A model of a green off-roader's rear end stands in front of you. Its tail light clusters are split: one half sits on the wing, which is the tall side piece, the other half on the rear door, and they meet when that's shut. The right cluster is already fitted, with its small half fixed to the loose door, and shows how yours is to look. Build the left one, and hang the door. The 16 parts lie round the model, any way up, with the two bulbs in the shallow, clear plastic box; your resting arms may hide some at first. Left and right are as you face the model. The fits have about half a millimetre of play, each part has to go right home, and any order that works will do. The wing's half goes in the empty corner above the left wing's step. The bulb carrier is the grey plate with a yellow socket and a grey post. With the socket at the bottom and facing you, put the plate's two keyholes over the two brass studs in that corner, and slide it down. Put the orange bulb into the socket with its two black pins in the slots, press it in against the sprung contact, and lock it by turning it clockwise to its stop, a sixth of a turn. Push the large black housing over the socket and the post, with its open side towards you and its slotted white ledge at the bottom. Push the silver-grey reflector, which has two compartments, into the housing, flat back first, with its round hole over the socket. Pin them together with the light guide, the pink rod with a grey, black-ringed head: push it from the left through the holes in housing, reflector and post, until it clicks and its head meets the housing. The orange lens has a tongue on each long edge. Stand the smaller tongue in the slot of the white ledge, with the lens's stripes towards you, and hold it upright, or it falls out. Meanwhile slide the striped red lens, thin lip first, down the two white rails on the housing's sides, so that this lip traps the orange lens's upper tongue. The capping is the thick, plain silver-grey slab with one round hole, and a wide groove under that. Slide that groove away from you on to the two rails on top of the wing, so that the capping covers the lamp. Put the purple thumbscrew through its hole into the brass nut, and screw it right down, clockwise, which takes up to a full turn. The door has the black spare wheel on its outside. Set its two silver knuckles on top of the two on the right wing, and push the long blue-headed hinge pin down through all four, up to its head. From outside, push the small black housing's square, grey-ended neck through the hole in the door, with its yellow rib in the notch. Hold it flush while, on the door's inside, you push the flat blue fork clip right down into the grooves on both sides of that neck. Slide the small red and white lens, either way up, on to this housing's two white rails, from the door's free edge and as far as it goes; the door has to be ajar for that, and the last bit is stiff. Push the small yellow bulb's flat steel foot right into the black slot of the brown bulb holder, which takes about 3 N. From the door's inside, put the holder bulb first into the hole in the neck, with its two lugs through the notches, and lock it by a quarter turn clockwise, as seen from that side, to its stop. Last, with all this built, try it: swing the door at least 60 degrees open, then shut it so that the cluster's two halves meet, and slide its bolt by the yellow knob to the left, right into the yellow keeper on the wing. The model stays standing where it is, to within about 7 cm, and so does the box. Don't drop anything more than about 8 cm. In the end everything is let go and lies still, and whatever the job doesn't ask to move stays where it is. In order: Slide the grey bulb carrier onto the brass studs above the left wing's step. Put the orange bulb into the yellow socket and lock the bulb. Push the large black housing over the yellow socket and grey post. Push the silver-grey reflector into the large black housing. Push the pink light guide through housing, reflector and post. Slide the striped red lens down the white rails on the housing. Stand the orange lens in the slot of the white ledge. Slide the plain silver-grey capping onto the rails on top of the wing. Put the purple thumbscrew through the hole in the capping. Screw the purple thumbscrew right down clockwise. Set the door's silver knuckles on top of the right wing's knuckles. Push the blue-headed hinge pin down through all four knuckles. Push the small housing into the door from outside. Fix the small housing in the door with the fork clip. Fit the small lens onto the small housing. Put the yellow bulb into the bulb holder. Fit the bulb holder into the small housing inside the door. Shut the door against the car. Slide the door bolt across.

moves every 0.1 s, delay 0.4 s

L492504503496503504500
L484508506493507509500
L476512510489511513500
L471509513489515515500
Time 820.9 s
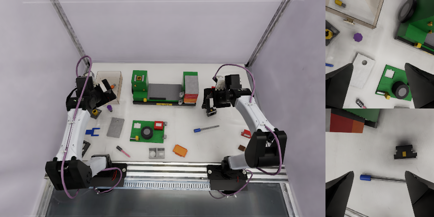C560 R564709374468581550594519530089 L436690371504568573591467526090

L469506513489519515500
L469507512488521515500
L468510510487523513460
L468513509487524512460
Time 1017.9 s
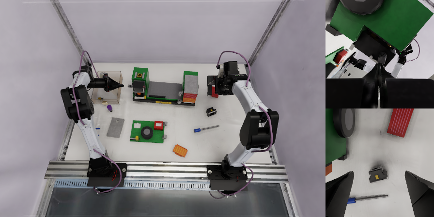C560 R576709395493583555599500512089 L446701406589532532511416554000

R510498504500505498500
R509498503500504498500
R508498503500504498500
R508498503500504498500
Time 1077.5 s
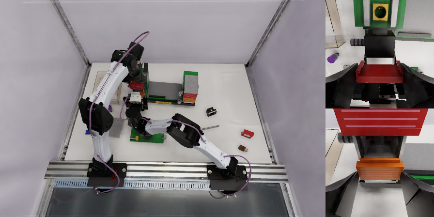C560 R466714396505496600600493495071 L471691395506589546600498491072

L500486504506501499490
R500500502 L500486503506501500490
R500500502 L499486503506500500490
R500500502 L499487502505500500490
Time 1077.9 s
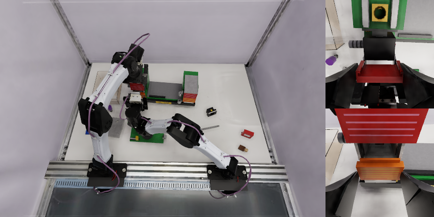C560 R466714396505497600600493494071 L471691395506588547600498491072

R500500502 L498491502504500500490
R500500502 L498496502
L499501502
L499504501
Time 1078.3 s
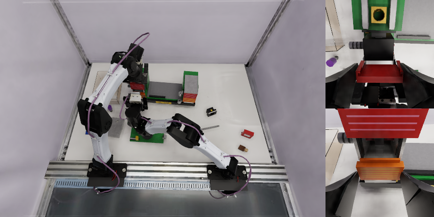C560 R466714396505497600600493494071 L472689396508586550599497490072

R500500502 L499504501
L500504500
R500500502 L500504500
R500500502 L500503500
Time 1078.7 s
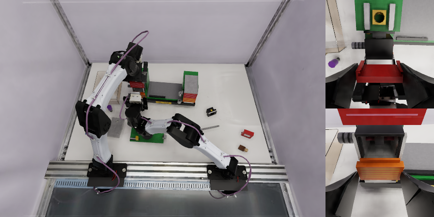C560 R466714396505497600600493494071 L471687396507585552599498489072

R500500502 L500503500
R500500502 L500502500
R500500502 L500502501
R500500502 L500502500
L500505500
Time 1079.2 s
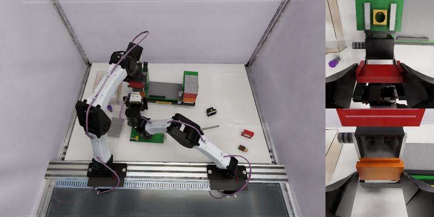C560 R466714396506497600600493494071 L471688396507585552599498490072

L499508500
L499510500
L499509501
R500500502 L500503502
R500500502 L500498502
L500495502
R500500502 L499494501
L499494500
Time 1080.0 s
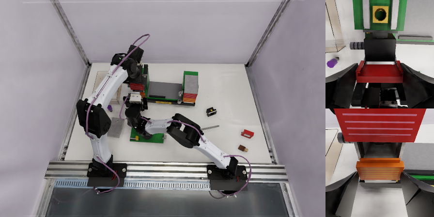C560 R466714396506497600600493494071 L471692396506586550599499490072

L499494499
R500500502 L499495499
R500500502 L499495499
L499495499
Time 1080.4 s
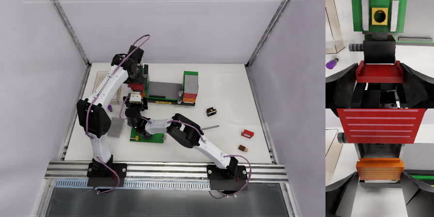C560 R466714396506497600600493494071 L471692396506586551599499490072

R500500502 L500495499
L501497500
R500500502
hold
hold
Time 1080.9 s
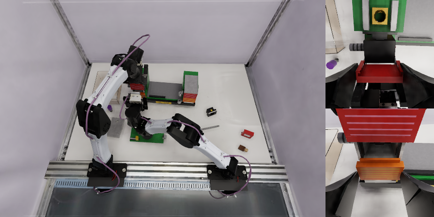C560 R466714396506497600600493494071 L471691396507585552599498490072

L500502501
R500500502 L500504501499499500490
R500500502 L500506501
R500500502 L500507500
R500500502 L500509501498499500490
R500500502 L500510500
R500500502 L500510501
R500500502 L500511501497499499490
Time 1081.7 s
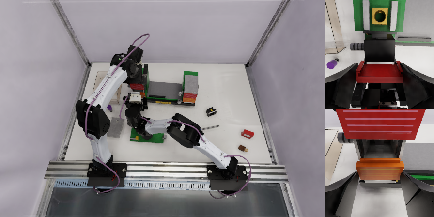C560 R466714396506497600600493494071 L471691396507585552599498489072

R500500502 L500510500497499499490
L501508501
L500508501
L500508501
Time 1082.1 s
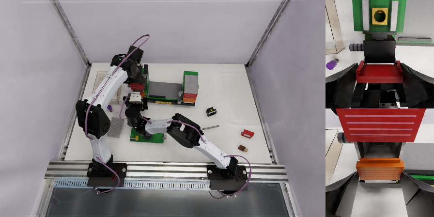C560 R466714396506497600600493494071 L471692396507585552599498489072

R500500502 L500508501
L500508501
L500508501
L500508500
R500500502 L500507500
R500500502 L500506500
R500500502 L501504500
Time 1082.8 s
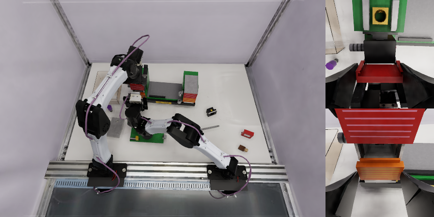C560 R466715396506497600600493494071 L471693396507586551599498490072

R500500502 L501502500
hold
hold
R500500502
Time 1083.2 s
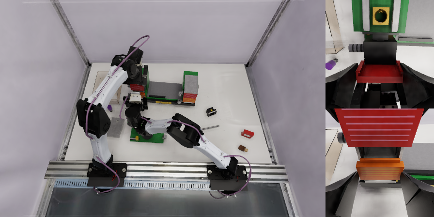C560 R466715396506497600600493494071 L471694396507586550600498490072

hold
R500500502 L500502500
R500500502 L501505500
L501508500502500500490
L501510500
R500500502 L500509500
R500500502 L500505500503500499490
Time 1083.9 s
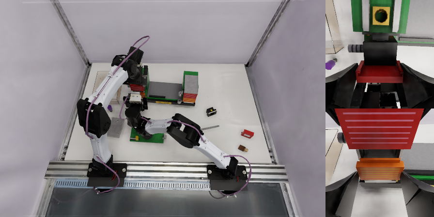C560 R466715396506497600600493494071 L471695396506587550600498491072

R500500502 L500505500
L501502500
R500500502 L500500500
R500500502 L501499500503500499490
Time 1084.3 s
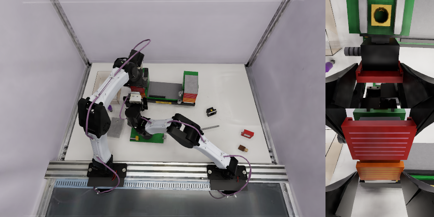C560 R466714396506497600600493494071 L471700396506587549600498491072

L500501500503500499490
R500500502 L501503500
R500500502 L500503500
L501502500
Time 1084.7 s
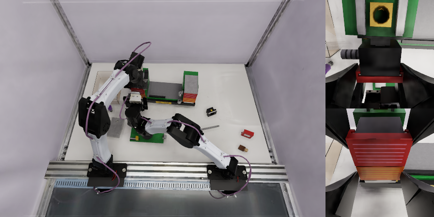C560 R466714396506497600600493494071 L471703396506587549600498491072

R500500502 L500502500
R500500502 L501502500
L500502500
R500500502 L501502500
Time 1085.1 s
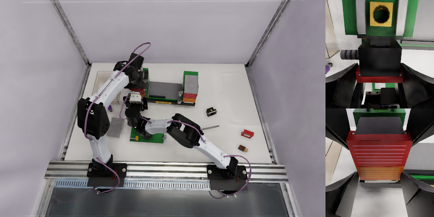C560 R466714396506497600600493494071 L471703396507586551600498491072

L500502500
L500502500
R500500502 L500502500
L500502500
L500502500
L499502500
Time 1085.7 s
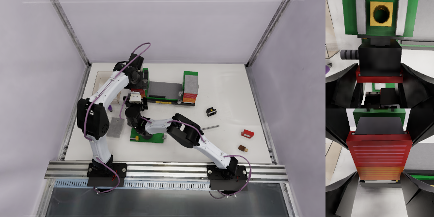C560 R466714396506497600600493494071 L471703396507586551600497491072

L499502500
L500502500
R500500501 L501501499
R500500499500500500490 L503500499
R500500499500500500519 L502500499500500500518
R500500499500500499519 L501500499500500500518
R500501499500500499518 L501500499500500500517
R499492499 L501498499
R496475499503501507500 L501496500
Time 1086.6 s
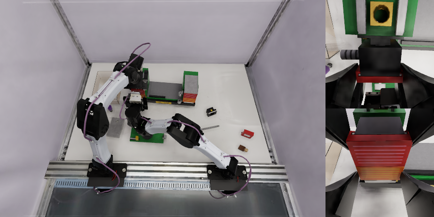C560 R466714396506497600600493494071 L471703396507585552600497491072

R494464499505501510500 L501496500
R495464499505501510500 L501496500
R495465494505501510500 L502491498
R495466490505501509500 L502486496
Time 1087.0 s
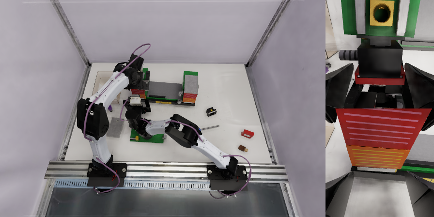C560 R468725396505501600598483496089 L471704396507586551600497491089

R497468490504501508500 L501486496501500501500
R499475488503502506500 L500486495
R501482487502502504500 L498487494
R503487487502502502500 L497484493
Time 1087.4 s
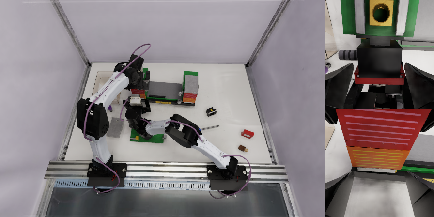C560 R467722396505500600599485496089 L471703396507585551600497491089

R504490489 L496483495
R503486490501502502500 L495483494
R502483491501502503500 L493484493
R502482492501502503500 L493484493
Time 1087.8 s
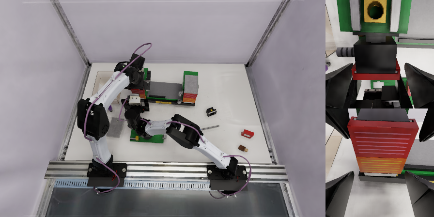C560 R466718394504498600599489496089 L472702395508586551599497490089

R503484493 L494484494
R503489494 L494484495
R504493495 L494486495
R504494495 L494487495
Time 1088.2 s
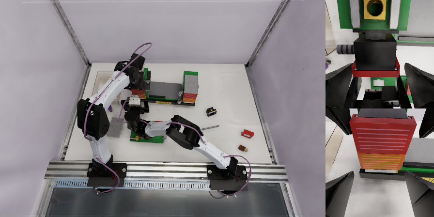C560 R465716392504498600599490496089 L472702394507586550599497490089

R504494495 L495488496
R503494496 L496492498
R501494497 L498498499
R501497499 L499503500
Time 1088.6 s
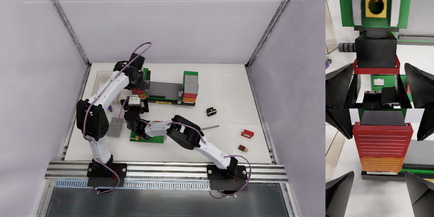C560 R465715392504498600599491496089 L472700393507586551599497490089

L499504501
R501503500 L500503501
R500503500 L500503501
R500503500 L500503501
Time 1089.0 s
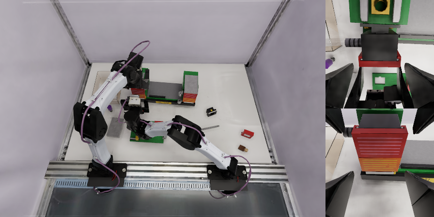C560 R466713391506497600600492494089 L471697393507585553600498491089

L500503501
L500503501
L500503501
L501503501
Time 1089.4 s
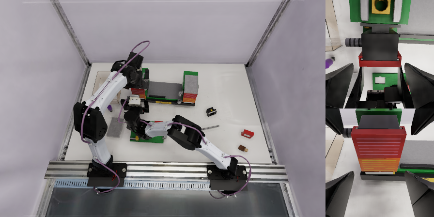C560 R466713391506497600599492494089 L471697392507585553600498491089

R504496493 L501503501
R508491484499499500500 L501503501
R517485480498499500500 L500503501
R522476479498499502500 L501503501
R530473483498499503500 L501503501
R537477486498499502500 L501502500
R530487490
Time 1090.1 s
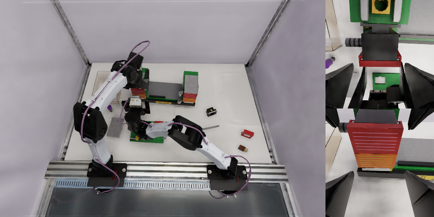C560 R469714387505499600599488495089 L471697392507585553600498491089

R532494494496499500500
R534498497495499500500
R539501498493498499500
R542499504491498500500
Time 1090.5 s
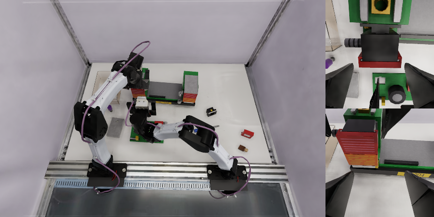C560 R477706381503501600599490497089 L471698393506585552600498491089

R541499509490497501500
R529504509491497500500
R525511511489497500500
R520515512487497499500
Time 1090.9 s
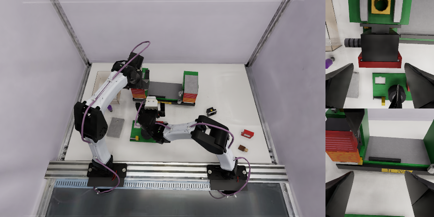C560 R491703379504506600599490497089 L471698393506585552600498491089

R514517509489497498500 L497489492500500499500
R509513506492498499500 L494478484
R501510501495498499500 L486471474
R497509500497498499500 L481463465501501498500
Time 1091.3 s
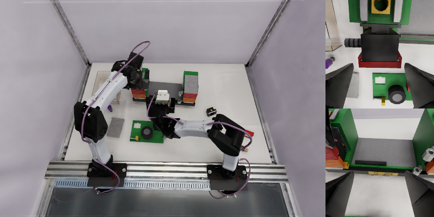C560 R500701382503514599600492498089 L471698393506585552600498491089

R498506500 L478459464503501497500
R497504501 L474467460502502497500
R497504501 L471478458
R498503502 L471487456498503500500
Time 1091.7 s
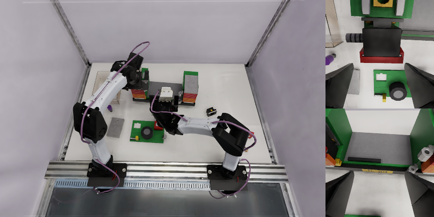C560 R503704383503520598600491499089 L469694389506586551600498491089

R499503502 L472491454498504500500
R499502502 L472492454499504500500
R500502502 L473494453500505499500
R500502502 L474498454501505499500
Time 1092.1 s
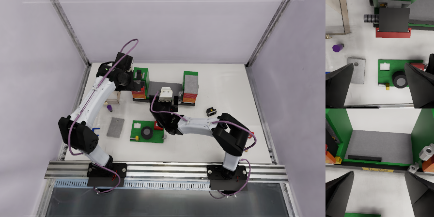C560 R503704383502521598600491500089 L461685379508583555600496492089

R500502501 L476502453501505499500
R500502501 L478505454501505500500
R500501501 L480510455501506500500
R500501501 L481515456502506500500
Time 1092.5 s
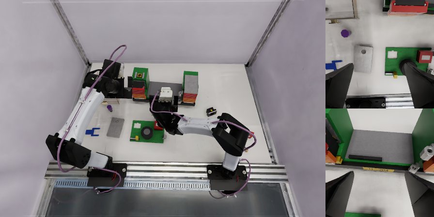C560 R503704383501521598600491501089 L452683366509583556600495492089

L482519457502506499500
L485524461503506499500
L487527466505507499500
R500498501 L490531470506508500500
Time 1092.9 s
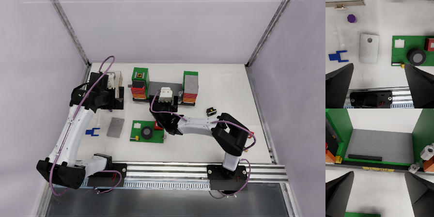C560 R503705383502521598600490501089 L445685353510581558599494491089

R500498501 L491535480508508501500
L493536489510509501500
L494534496510509501500
R499498501 L497531503509508501500
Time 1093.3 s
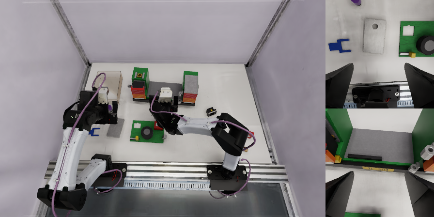C560 R503705383502521598600490500089 L438694340511579560599494490089

L500524508509508502500
L502520511509508502500
L502518511507507501500
R499498500 L502511510507506501500
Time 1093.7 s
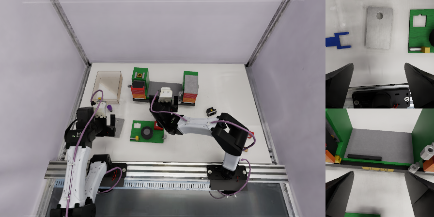C560 R503705383502521598600490500089 L435705335511576564599495488089

R499498500 L503507510506505500500
R499498501 L503505510505505500500
R499498501 L504506510504504500500
L504507510503504500500
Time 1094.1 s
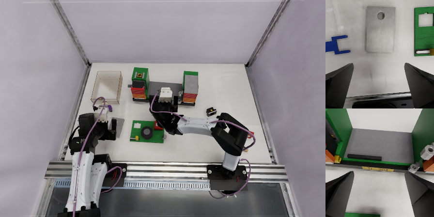C560 R503705383502521598600490500089 L434714336513573567599497484089

L504508509503504500500
L503508509502503500500
L504507507502503500500
L504504506502503500500
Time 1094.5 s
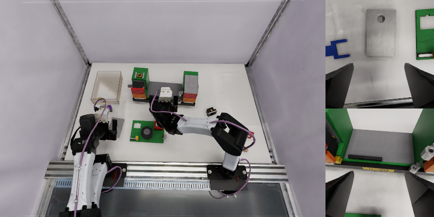C560 R502705383502521598600491500089 L434716337513571569599498483089

L503502505
L502501504
L502501503
L502502502
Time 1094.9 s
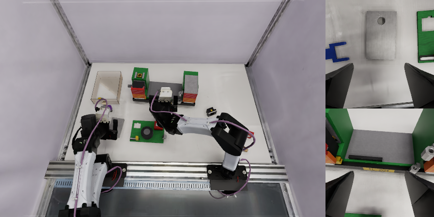C560 R502705383502521598600491500089 L434718339514571569598498482089

L502502502
L501501501
hold
hold
